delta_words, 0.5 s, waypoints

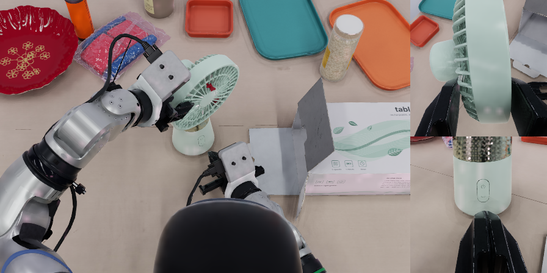R 19 771 433, -49 27 83, 87 2 50, 0. L -35 616 457, 54 58 62, 63 22 -75, 41. Camera 815, 1 85 53, 100 -1 0

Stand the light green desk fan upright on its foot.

R left 3 up 2 away 4 tipaway 1 L left 9 down 3 away 4 tipaway 1 ccw 2 tipleft 2 close 41
